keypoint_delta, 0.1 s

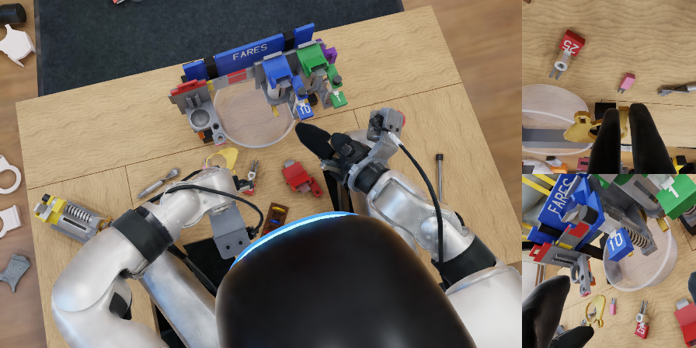R 91 594 196, -54 46 70, 67 74 4, 85. L -79 675 138, -10 96 28, -95 0 -33, 8. Camera 942, 0 97 22, 100 0 0

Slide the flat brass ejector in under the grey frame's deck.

R487502489492489496479511483 L500495505506498505492498501
